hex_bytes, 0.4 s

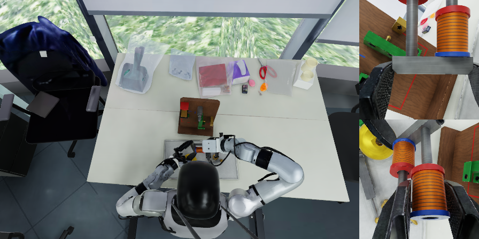R 118 869 275, -49 82 29, -3 -34 94, 29. L 54 912 275, 75 8 66, 34 81 -48, 64. Camera 1038, -1 91 41, 100 1 0

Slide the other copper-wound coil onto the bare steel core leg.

81F7FB8238088027F2D4980580280180080080068D
